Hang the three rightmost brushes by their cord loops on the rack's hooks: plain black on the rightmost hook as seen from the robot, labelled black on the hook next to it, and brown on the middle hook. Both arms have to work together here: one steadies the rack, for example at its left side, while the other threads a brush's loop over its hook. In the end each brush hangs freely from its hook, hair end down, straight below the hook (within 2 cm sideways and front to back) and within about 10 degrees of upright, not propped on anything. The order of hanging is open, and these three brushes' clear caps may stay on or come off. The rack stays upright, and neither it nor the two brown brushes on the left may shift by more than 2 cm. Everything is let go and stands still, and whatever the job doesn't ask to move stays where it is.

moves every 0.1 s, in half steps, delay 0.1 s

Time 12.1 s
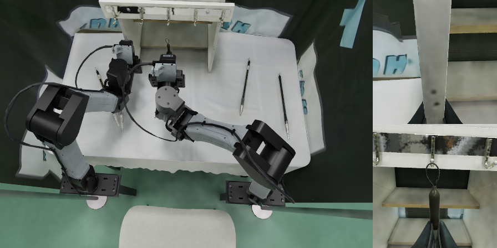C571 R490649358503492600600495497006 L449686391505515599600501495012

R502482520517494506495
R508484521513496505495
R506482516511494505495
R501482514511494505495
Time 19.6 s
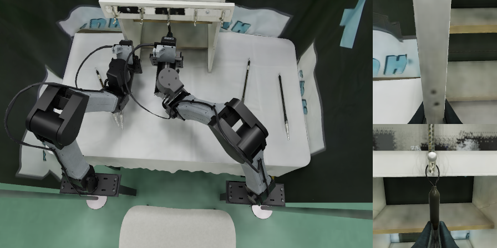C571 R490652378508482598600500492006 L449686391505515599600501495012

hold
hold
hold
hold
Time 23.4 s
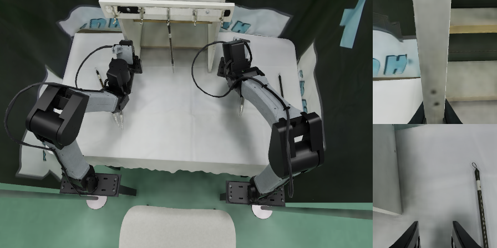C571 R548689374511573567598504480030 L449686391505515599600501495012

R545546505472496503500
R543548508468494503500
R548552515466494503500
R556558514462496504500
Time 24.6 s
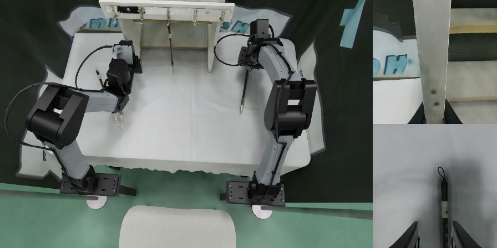C571 R568707387507592539597502477030 L449686391505515599600501495012

R512524481480498502500
R512522483480498502500
R513522485480498502500
R508518481482498502500
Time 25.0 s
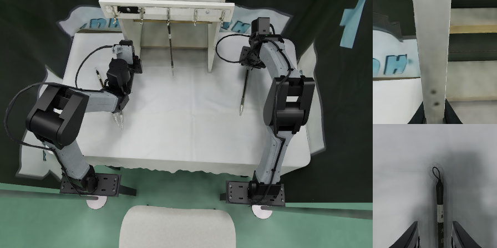C571 R570709388507594534597501477030 L449686391505515599600501495012

R506516477484498502500
R501512474486498501500
R502508478490498501500
R502508480490498501500
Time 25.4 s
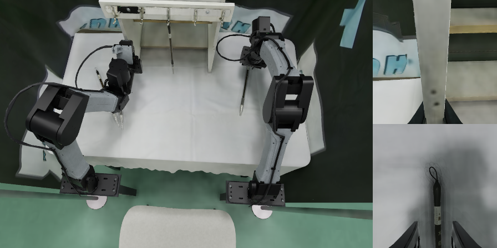C571 R570710388507595531597501477030 L449686391505515599600501495012

R502508482490498503500
R502506484492498501500
R503504490
R501504494
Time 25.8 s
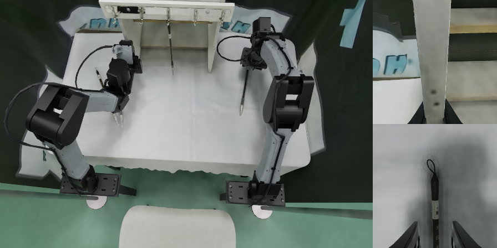C571 R570711386506596528597501477030 L449686391505515599600501495012

hold
hold
hold
hold
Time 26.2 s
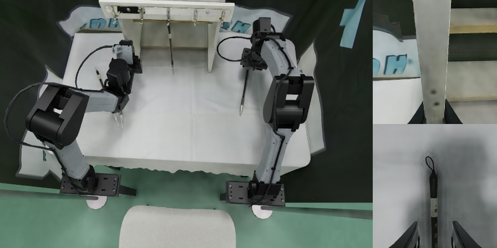C571 R571711386506596527597500478030 L449686391505515599600501495012

hold
R500514504498500500500
R501522510496500500500
R501528512
R501524510496500500500
R500516504
R501510506498500500500
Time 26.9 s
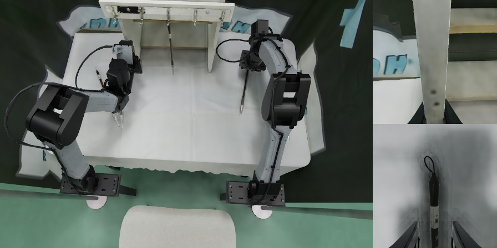C571 R570716386506597524597500478030 L449686391505515599600501495012

R501508506
R500512504498500500500
R500516502
R500510502
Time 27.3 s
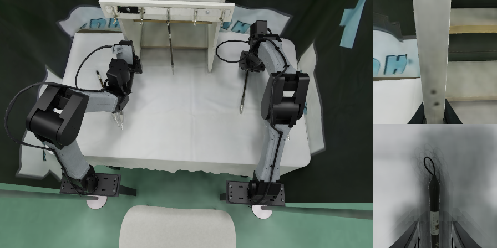C571 R570718387506597523597500478030 L449686391505515599600501495012

R500504504
R500502504
R500502504
R500502504
R500502504
R500502504
R500502504
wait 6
R500502500498500500470
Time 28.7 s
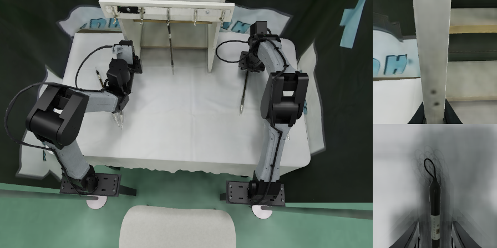C571 R570719387506597523597500478030 L449686391505515599600501495012

R500502500498500500470
R502502496498500500489
R501502494498500500495
R501502494498500500495
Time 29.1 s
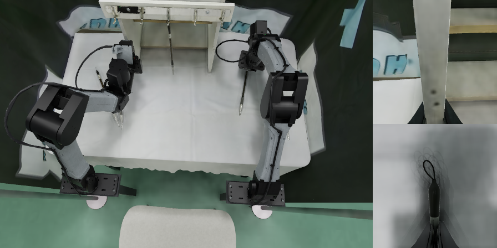C571 R570719388505597524598501478006 L449686391505515599600501495012

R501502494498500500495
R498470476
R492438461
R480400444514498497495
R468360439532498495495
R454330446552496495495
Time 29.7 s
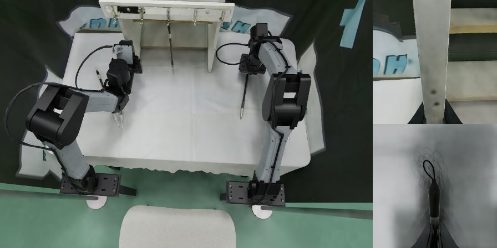C571 R570715377505598520598500478006 L449686391505515599600501495012

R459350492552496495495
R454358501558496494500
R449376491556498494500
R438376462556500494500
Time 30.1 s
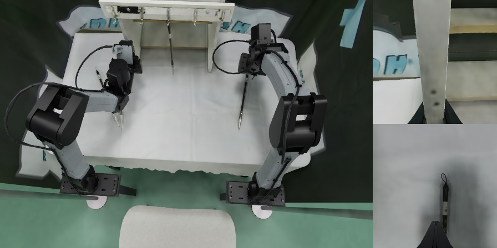C571 R564698373506592539598502482000 L449686391505515599600501495012

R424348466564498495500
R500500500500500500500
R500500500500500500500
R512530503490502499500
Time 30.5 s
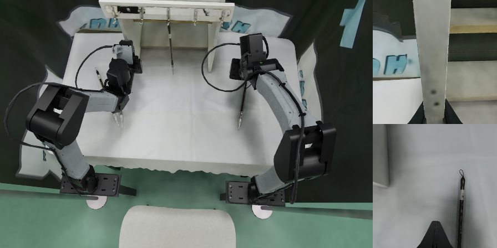C571 R557690368506586551599501485000 L449686391505515599600501495012

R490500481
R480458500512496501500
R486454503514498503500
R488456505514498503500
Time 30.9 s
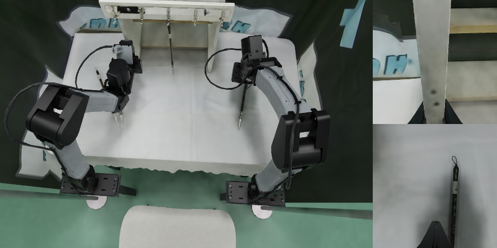C571 R558695365507589545599500485000 L449686391505515599600501495012

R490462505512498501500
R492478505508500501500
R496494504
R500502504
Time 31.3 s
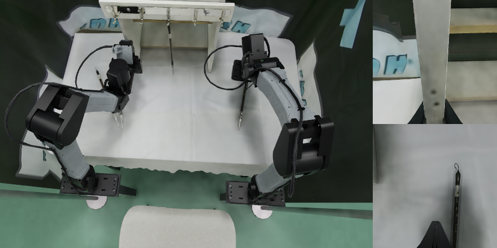C571 R556689365506587550599501487000 L449686391505515599600501495012

R502502504
hold
R502504500
R502504500
